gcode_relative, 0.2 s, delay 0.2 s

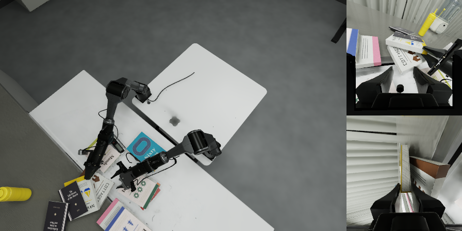R 558 -93 158, 91 32 -24, -24 -6 -97, 22. L 478 34 165, 77 -40 -49, -29 -91 29, 48. Camera 338 294 1181, -29 -26 -92, -66 75 0

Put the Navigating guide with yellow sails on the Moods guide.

T1 G91 G1 X-6.8 Y-3.8 Z-0.2 A0.7 B-0.4 C2.0 S0.0
T2 G91 G1 X-2.5 Y1.1 Z0.1 A-6.4 B1.9 C3.1 S46.8
